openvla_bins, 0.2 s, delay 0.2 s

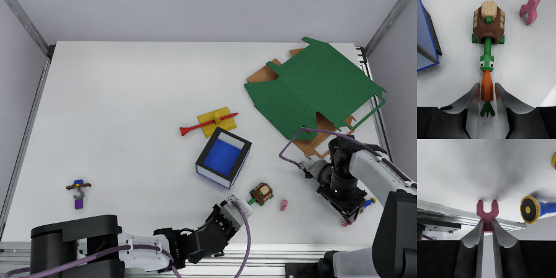R 378 209 807, 20 64 74, 80 -54 25, 11. L 73 210 817, 68 -36 64, 66 69 -31, 16. Camera 860, 0 -42 -91

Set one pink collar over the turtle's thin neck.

115 119 118 132 137 148 0 128 128 128 128 128 128 0
